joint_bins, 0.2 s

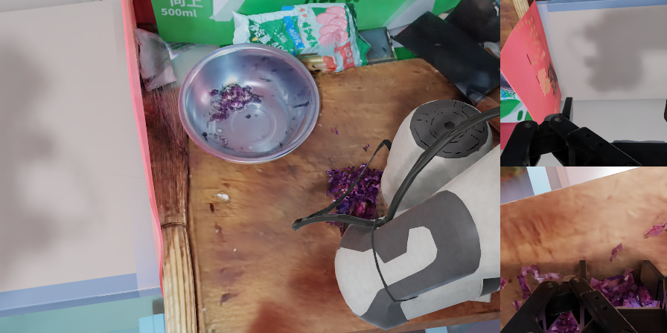R joints 5 16 1 -150 -7 168 23, 426 -198 9, 2 0 -100, 21 98 0, 57. L joints 1 -63 8 -160 2 125 5, 349 294 403, 46 -2 -89, 2 100 -2, 87. Camera 71 18 969, 47 -5 -88, -10 -99 0

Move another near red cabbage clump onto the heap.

126 129 129 131 130 125 126 162 128 128 128 128 128 128 128 254
